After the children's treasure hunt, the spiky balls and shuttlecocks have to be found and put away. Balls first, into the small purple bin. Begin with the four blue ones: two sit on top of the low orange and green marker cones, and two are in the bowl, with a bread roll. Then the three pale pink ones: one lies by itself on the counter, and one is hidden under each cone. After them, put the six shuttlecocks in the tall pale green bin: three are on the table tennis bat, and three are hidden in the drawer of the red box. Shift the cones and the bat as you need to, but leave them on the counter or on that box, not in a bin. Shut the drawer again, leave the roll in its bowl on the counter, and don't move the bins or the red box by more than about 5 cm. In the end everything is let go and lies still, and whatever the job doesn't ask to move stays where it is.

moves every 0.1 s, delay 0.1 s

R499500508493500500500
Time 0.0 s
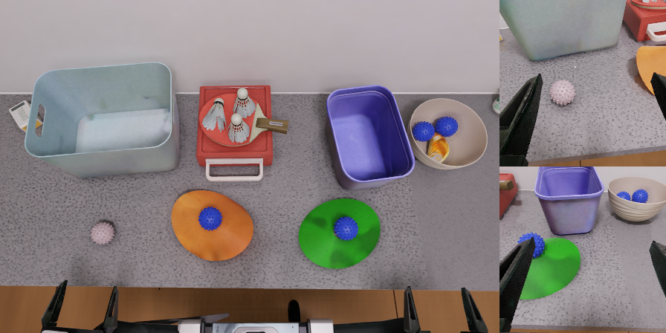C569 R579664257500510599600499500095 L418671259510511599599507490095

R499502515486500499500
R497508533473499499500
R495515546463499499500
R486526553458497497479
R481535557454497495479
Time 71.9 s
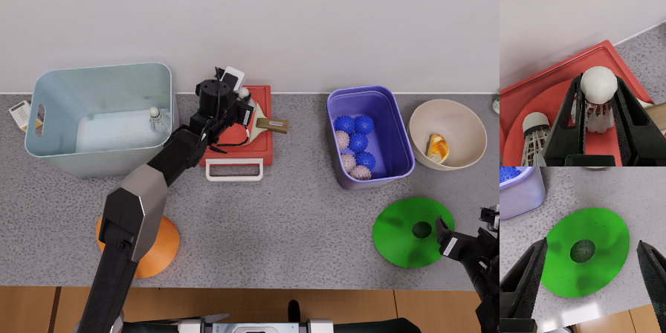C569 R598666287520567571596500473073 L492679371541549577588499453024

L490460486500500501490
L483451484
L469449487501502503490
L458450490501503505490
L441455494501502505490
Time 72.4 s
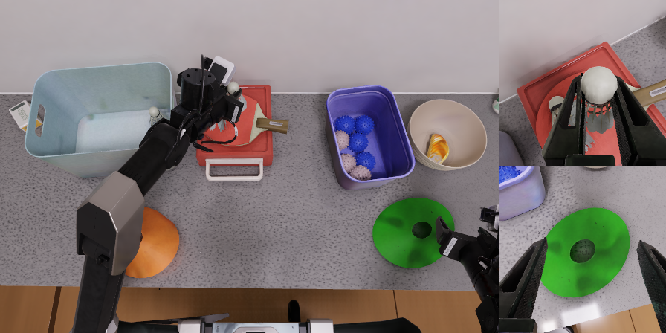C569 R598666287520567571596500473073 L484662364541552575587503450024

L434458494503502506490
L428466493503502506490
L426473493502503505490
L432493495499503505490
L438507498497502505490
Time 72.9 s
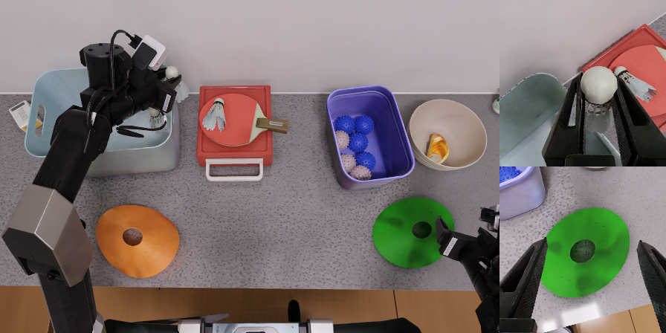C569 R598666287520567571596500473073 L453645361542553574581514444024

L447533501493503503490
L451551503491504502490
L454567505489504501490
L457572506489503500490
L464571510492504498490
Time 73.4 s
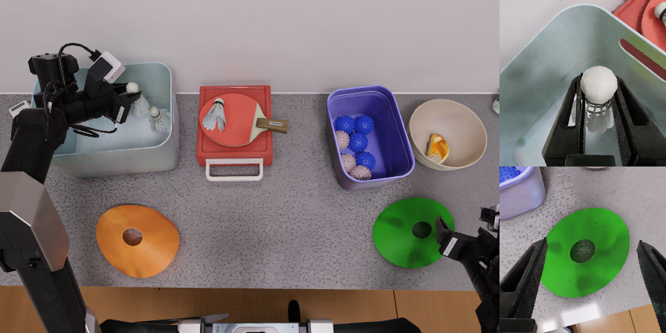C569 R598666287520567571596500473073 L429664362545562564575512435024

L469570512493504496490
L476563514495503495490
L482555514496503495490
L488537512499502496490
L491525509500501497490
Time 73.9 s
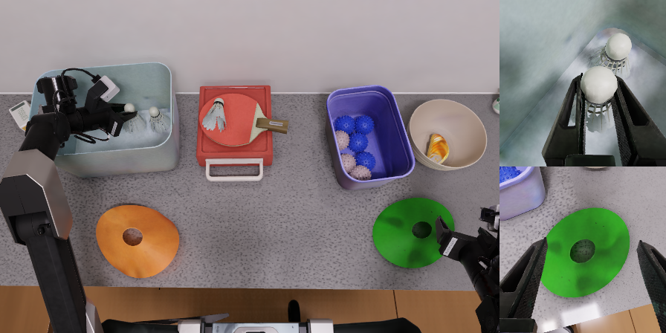C569 R598666287520567571596500473073 L418694368554564554570501429024

L495511505
L498503502
hold
hold
hold
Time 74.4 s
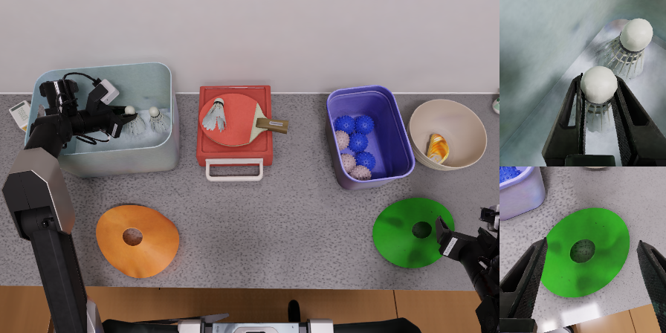C569 R598666287520567571596500473073 L417698369555563554570500428024

hold
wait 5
L499500500499500500520
L499500500499500500520
L496490497500500500514
L494481493
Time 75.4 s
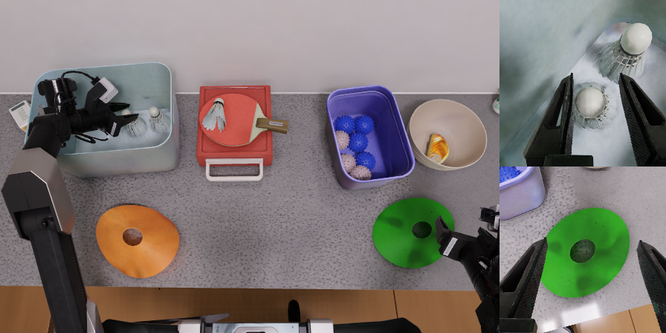C569 R598666287520567571596500473073 L416697369556563554570500428042

L500464490499496499500
L507450490500493499500
L526444488499490500500
L543447487497488499500
L558451487497488498500
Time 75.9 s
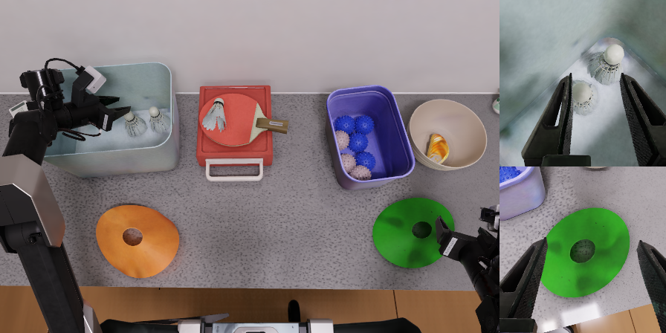C569 R598666287520567571596500473073 L419679365549564559579496439043

L560453488498487499500
L563464488498486500519
L568473488498486501519
L569487488497486502510
L568498488497486502500
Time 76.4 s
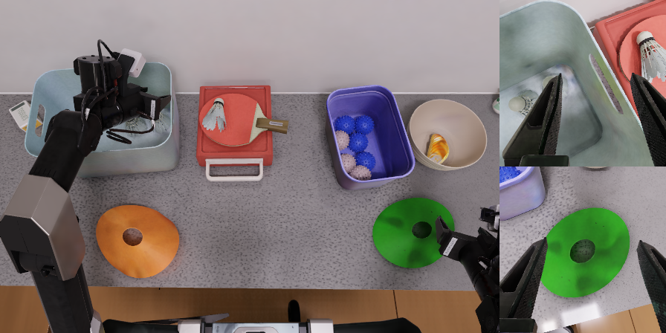C569 R598666287520567571596500473073 L446661360530567568594493466061

L558519489494486501500
L551534489492487499500
L536542491492489497500
L526543493492490496500
L513534495494493497500
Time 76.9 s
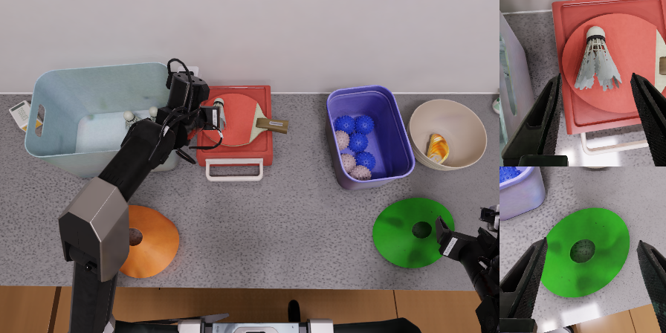C569 R598666287520567571596500473073 L470671355515573566599487492061

L509524497496496498500
L504514497
L503505498
L501501499
hold
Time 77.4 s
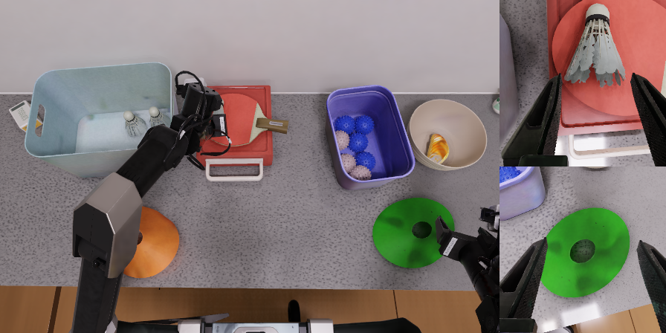C569 R598666287520567571596500473073 L472680354513576563599484498061

hold
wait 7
L501508506500503500500
L501516511500506500500
L501524518500506500500
L499529522500505500500
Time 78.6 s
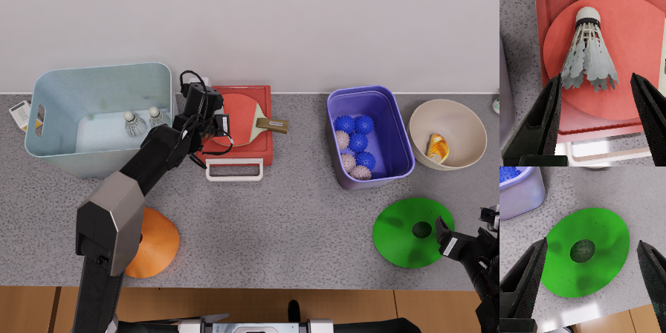C569 R598666287520567571596500473073 L474682356517576563599485493061

L500525519
L500518513
L500508507500500500460
L499502504500500500460
L498500502500500500460
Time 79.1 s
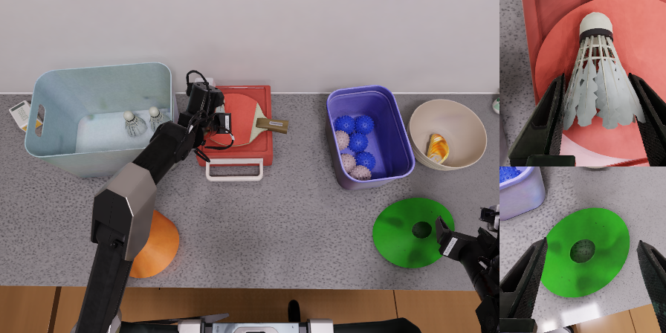C569 R598666287520567571596500473073 L475691362519576563598485489055

L498500502500500500460
L498502501500500500460
L498502501
L498501500
hold
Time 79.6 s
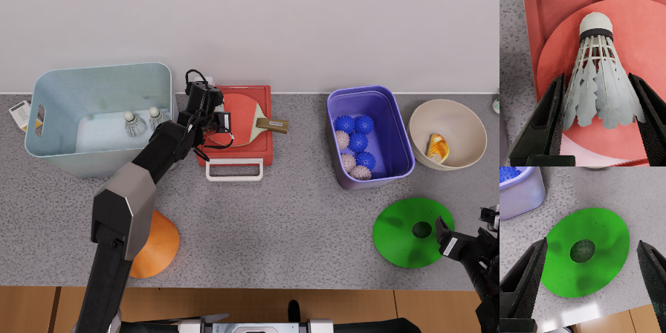C569 R598666287520567571596500473073 L474691362519576563598485489055

hold
hold
hold
L499488496
L497476492
L495454485503497501490
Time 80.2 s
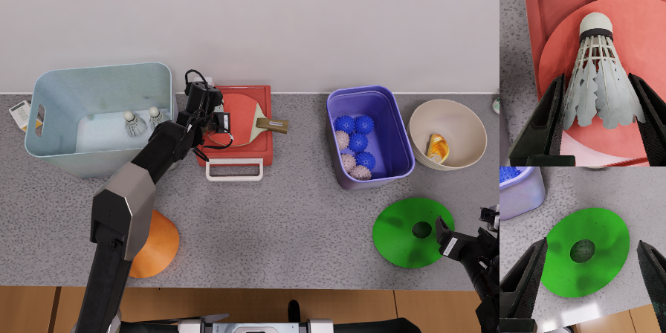C569 R598666287520567571596500473073 L474690362518576562598485489055

L494439481507494502490
L479433481508494501490
L467436482506495500490
L447454487501494500490
L438469492498494500490
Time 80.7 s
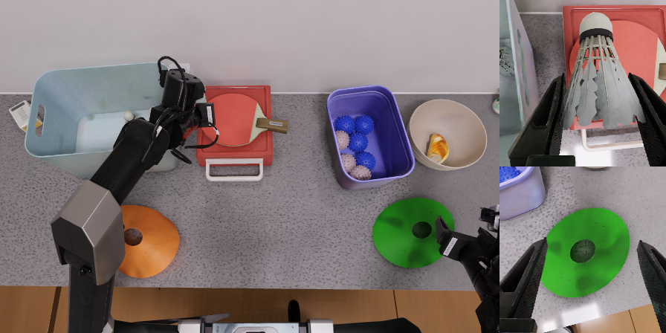C569 R598666287520567571596500473073 L464663354512571569599487496055

L431495496493494501490
L430515498489495501490
L429532500486494502490
L431541500485494502490
L435548501486495501490
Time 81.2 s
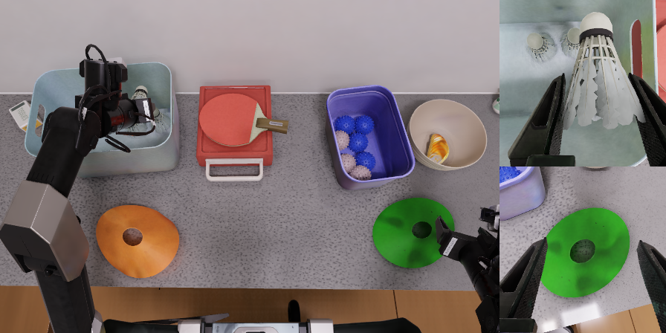C569 R598666287520567571596500473073 L431666353506581558599489505055

L437549502487495501490
L443554504489497501490
L450559507490498500490
L465555508493500498490
L476551509495502498490
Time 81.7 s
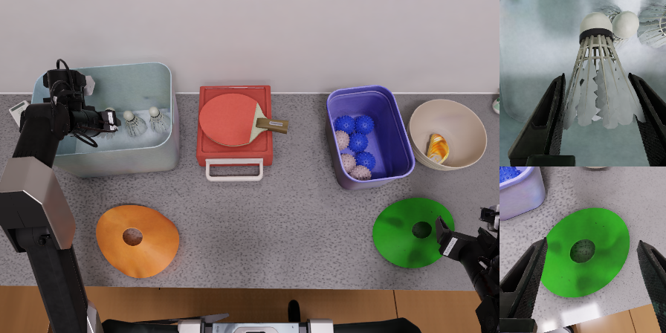C569 R598666287520567571596500473073 L404691355503591542599492510055

L486537508498503498490
L493527506499502498490
L497513503
L499505501
hold
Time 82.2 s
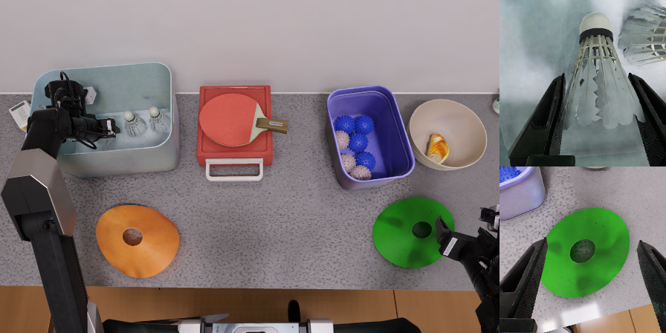C569 R598666287520567571596500473073 L399705358507592539599490507055

hold
hold
L500499500500500500520
L500498500500500500520
L500488496500500500516
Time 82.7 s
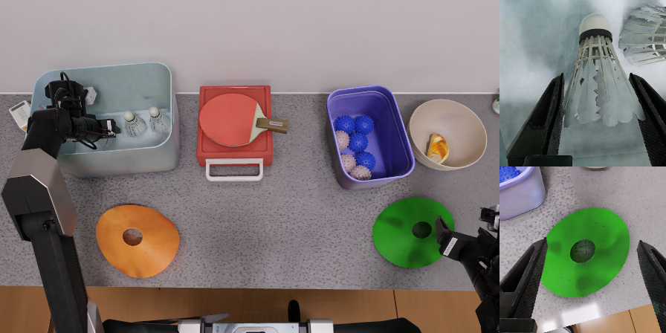C569 R598666287520567571596500473073 L399705358507592539599490507064

L500478493
L511459488503502500500
L523445487505504499500
L539440485506508498500
L550445485506511498500
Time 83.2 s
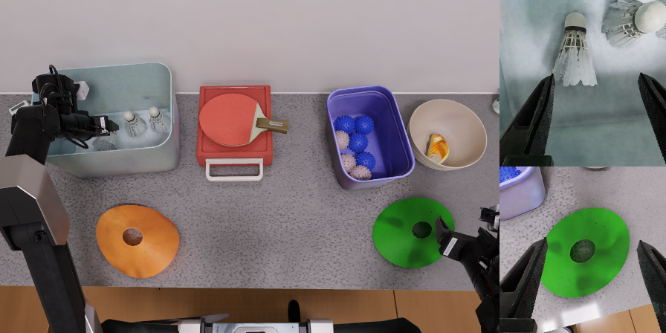C569 R598666287520567571596500473073 L403690353509591541599489504073

L556451483505512499500
L557455480505513499500
L560459479505514500500
L561460477506515501500
L564473477505516503460
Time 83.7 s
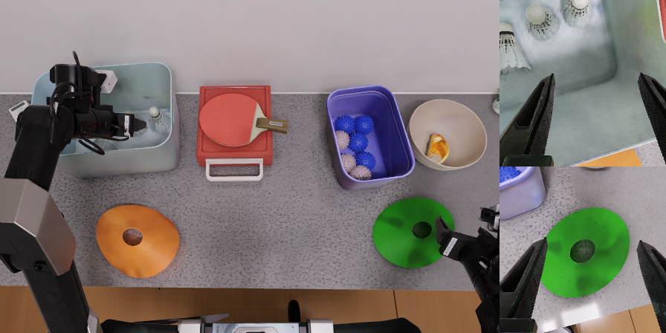C569 R598666287520567571596500473073 L430668344520586546598487482073

L566483476503516505460
L563504478500516507460
L558520481498516508466
L552540484496516509479
L550552486496517509493
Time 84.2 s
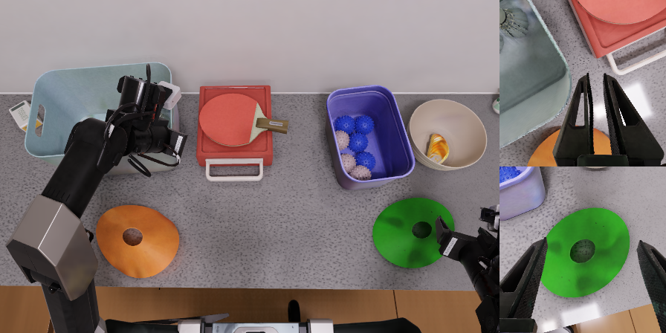C569 R598666287520567571596500473073 L458666334523587544590498457010

L546559486495516510500
L542559487494514510500
L536550490495512508500
L530543492496511506500
L521531494498508505500
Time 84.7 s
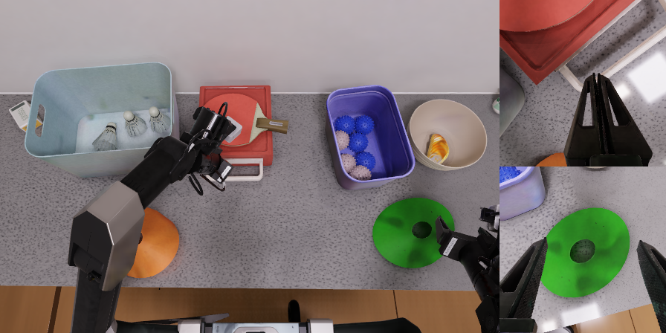C569 R598666287520567571596500473073 L478691329519593532577506436004

L515522495499505504500
L509510497499502502500
L504504498
hold
hold
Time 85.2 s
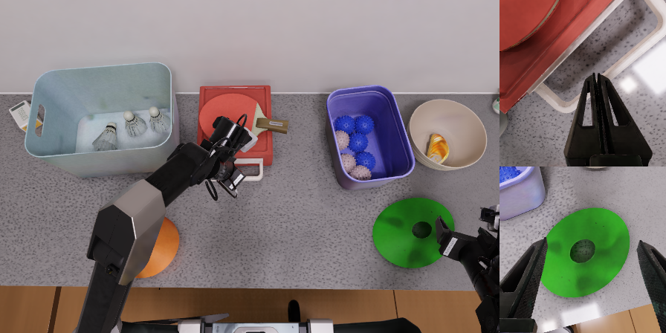C569 R598666287520567571596500473073 L483698328517594530573508432004

hold
L502510502
L504519505
L505529508
L505535508
L504529507
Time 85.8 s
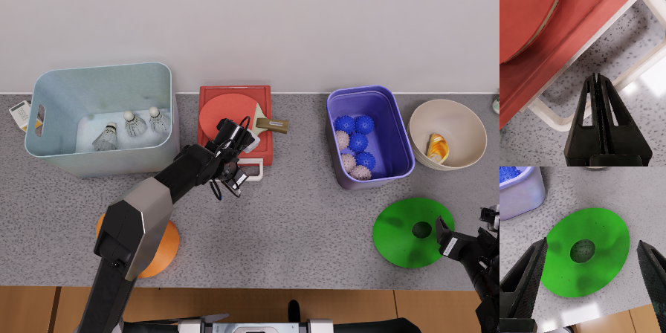C569 R598666287520567571596500473073 L485705330518594530573508432004

L502522505
L501511503
L500504501
hold
hold
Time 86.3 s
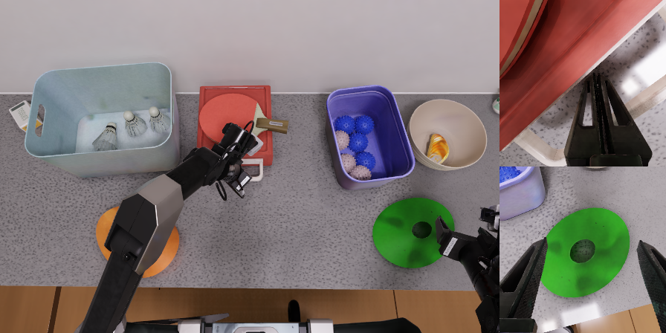C569 R598666287520567571596500473073 L486712332517594530572509432004

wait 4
L500501488
L500501476
L499501458497501501500
L502499448496502502500
L502499444496501502500
L502499446497501502500
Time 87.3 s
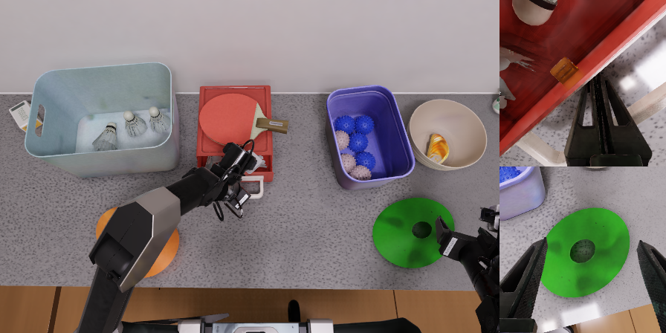C569 R598666287520567571596500473073 L485713318516595528573508432004

L502499446497502502500
L502499447497502501500
L502499452498501501500
L502499457498501501500
L502499467
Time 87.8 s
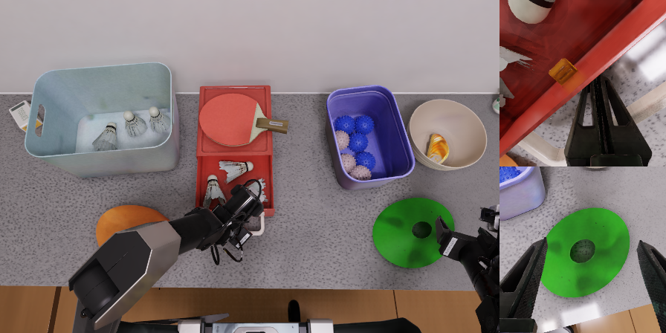C569 R598666287520567571596500473074 L485713295513596525573507432004

L502499476
L501488488
L501477496
L501461500501500499500
L503451500504500499500
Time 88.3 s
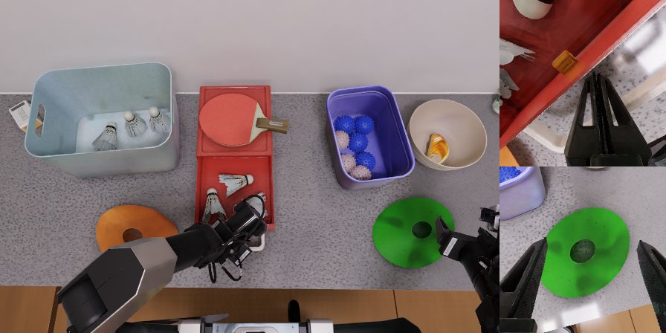C569 R598666287520567571596500473074 L485708287512597522572507431004

L504449511509501498540
L504453522512502497540
L501460538515502497540
L499465550517502497524
L498473550516501497511
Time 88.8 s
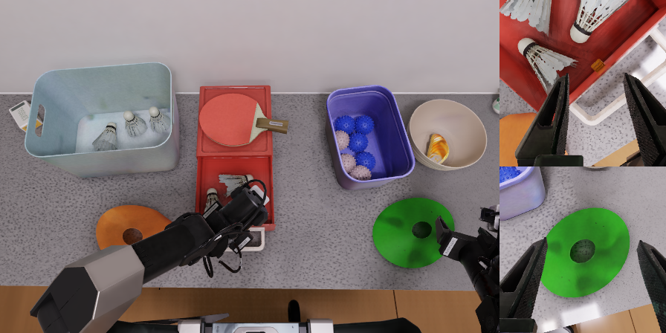C569 R598666287520567571596500473074 L486688297515591538569518430053

L499479544514500497500
L499485531509500498500
L500490522506500499500
L500495512504500499500
L500497505
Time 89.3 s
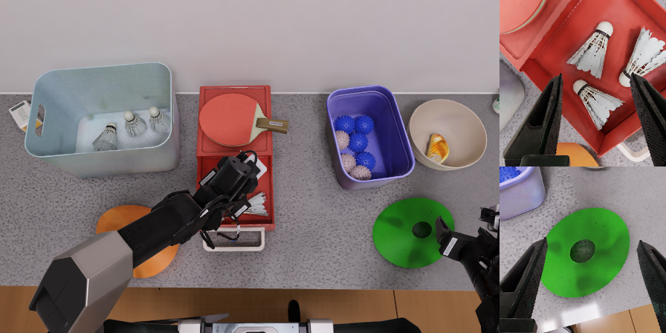C569 R598666287520567571596500473074 L486679313519583553569528433060

hold
hold
hold
L501505498496504500500
L502510497493509500500
L503520496486517499500
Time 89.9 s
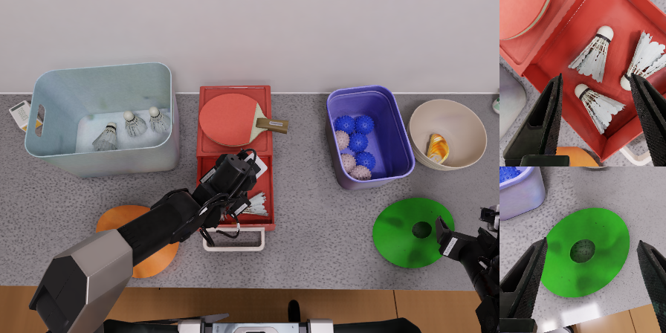C569 R598666287520567571596500473074 L487680314521583551566527429060

L505527494481523499500
L503531495480524499500
L504532495480524499500
L503527496482520499500
L504524498485516500500
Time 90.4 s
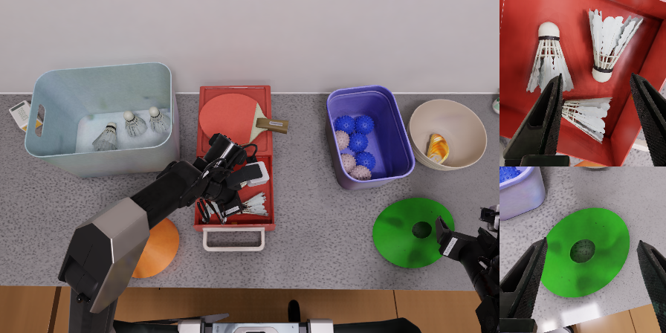C569 R598666287520567571596500473074 L489693309536593510529499404060

L503516499490511500500
L503511500493508499500
L502505500496504499500
hold
hold
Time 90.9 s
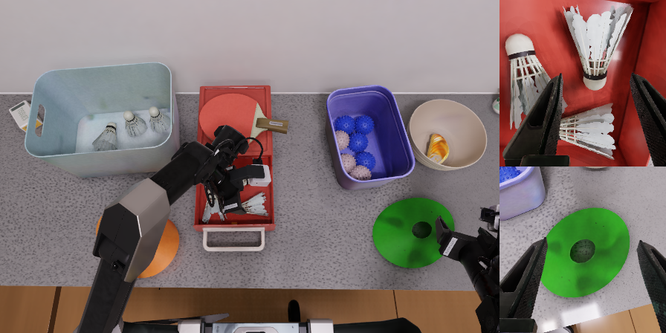C569 R598666287520567571596500473074 L490700308536593491514485402060

hold
hold
L503508499
L505517498500501500500
L508527495
L510533494499502501500
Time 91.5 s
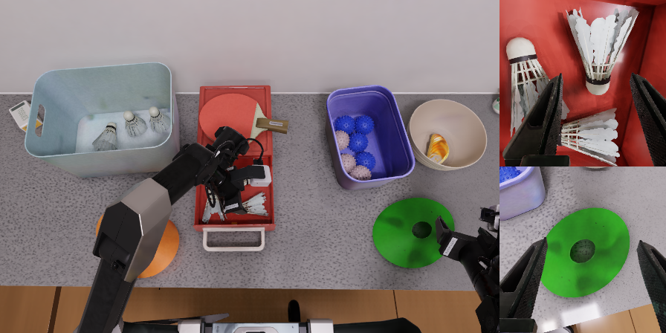C569 R598666287520567571596500473074 L491703309537593492514486402060

L509529493
L508522495
L504511497500500500460
L503504498500500500460
L501502498500500500464
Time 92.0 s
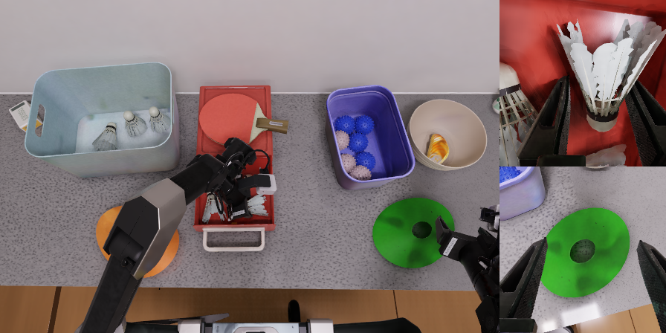C569 R598666287520567571596500473074 L494713308536593490512485402039

L501501499500501500480
L501501498500501500480
L501500499500500500480
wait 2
L497488501
L492476505
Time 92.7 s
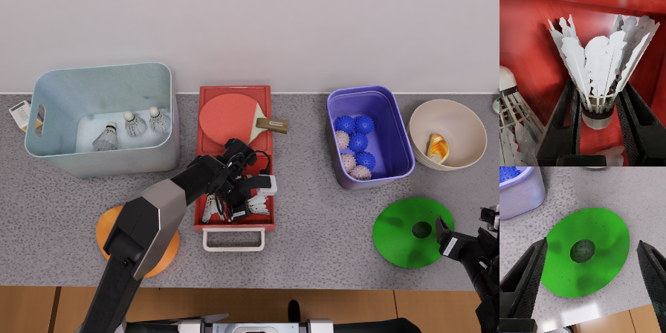C569 R598666287520567571596500473074 L494713307536593489512484402031

L484461512500493499490
L477452518500487497490
L465445524499479496490
L458442528498473495490
L453441531500470493490
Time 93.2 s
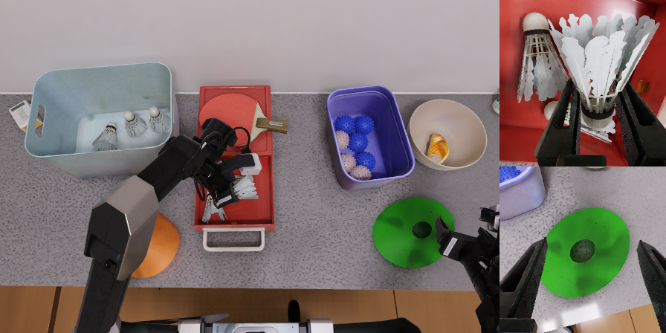C569 R598666287520567571596500473074 L484694312540592493531480407031

L452442532502468493490
L451443532505468492490
L451443533508468491490
L449448536511468491490
L449452539513469492490
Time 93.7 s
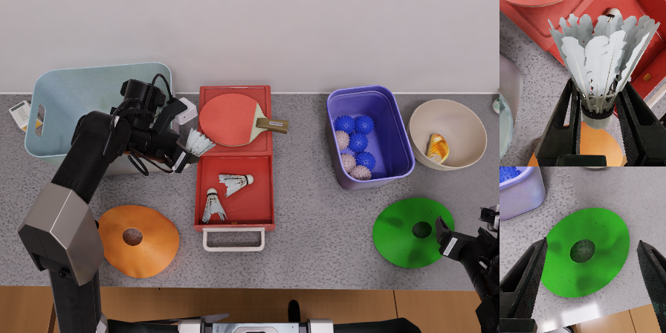C569 R598666287520567571596500473074 L462667328548585522573476436031

L451472539510472494490
L453489539507476496490
L455520536500479499490
L455541535494481501490
L459560526489484503490
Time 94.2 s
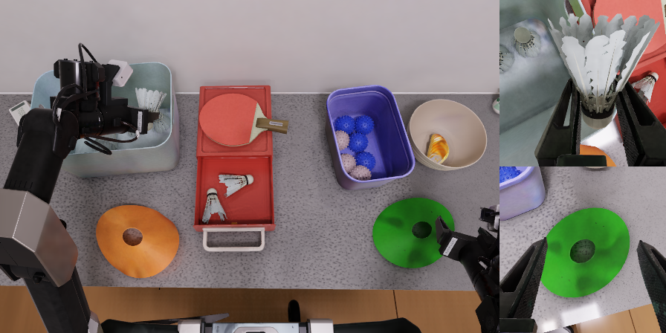C569 R598666287520567571596500473074 L440660347538577551592475469031

L463569520486486505490
L472571508485492508490
L478571501484498511490
L486562495485501511490
L491555493487502510490
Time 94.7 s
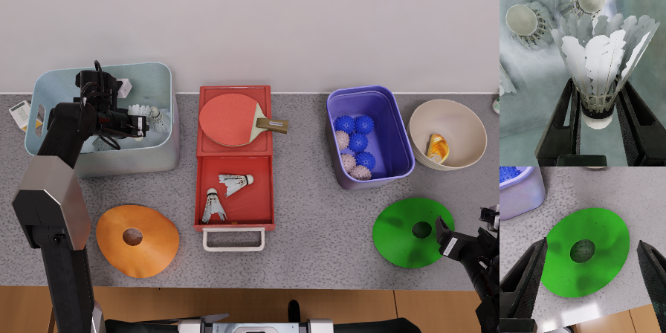C569 R598666287520567571596500473074 L426693353519591536598484489031

L495540494491502508490
L497527496494502506490
L499513498497502503490
L499505499
hold
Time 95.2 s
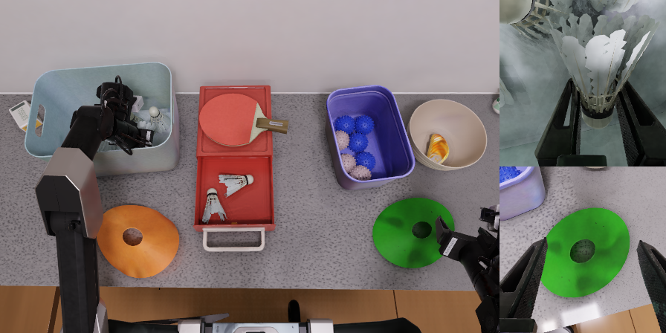C569 R598666287520567571596500473074 L424708350510596524599493488031

hold
hold
L499499500500499500520
L499499500500499500520
L491492500501500500515
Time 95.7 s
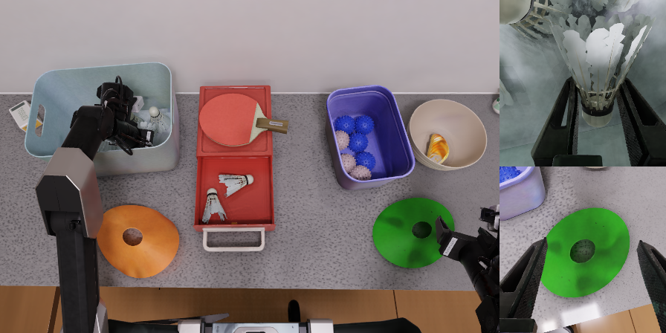C569 R598666287520567571596500473074 L424708350510597524599493487041

L484485499502500499500
L484469508509499497500
L487456516515499494500
L504444514518504493500
L516438507517507494500
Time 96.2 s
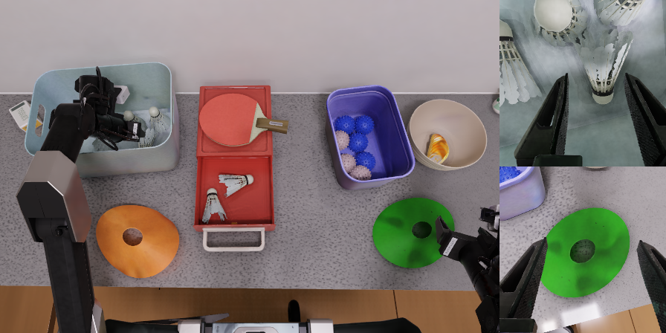C569 R598666287520567571596500473074 L419696354515592536598490485049

L529437494514512496500
L539439485512516498500
L547445476510520501500
L550452471508521503500
L557467468506523505507
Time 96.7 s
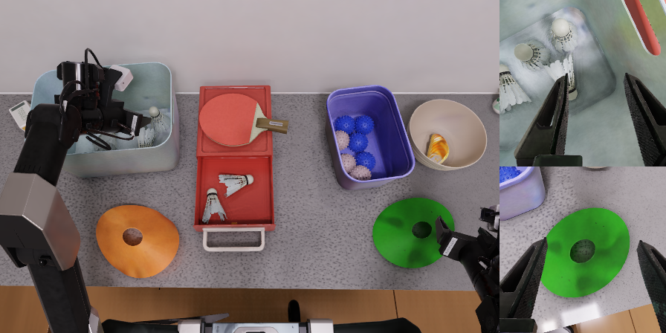C569 R598666287520567571596500473074 L435668349529582549591492459049

L562480468505525508507
L561501469501524509500
L556516472498523509500
L548538474494522509500
L543553475492521508500
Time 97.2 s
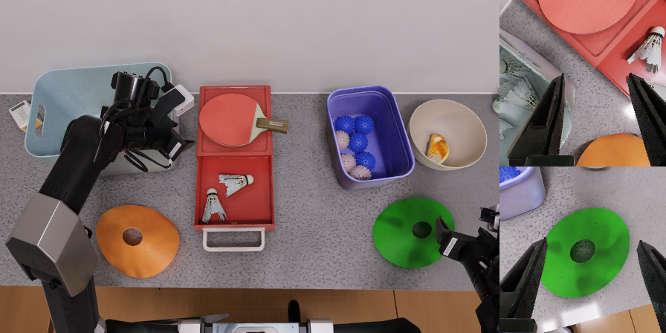C569 R598666287520567571596500473074 L462664334536585539566506425056

L537562477491519508500
L533562479491519507500
L527554484493516506500
L522547488494513505500
L516534492495509503500
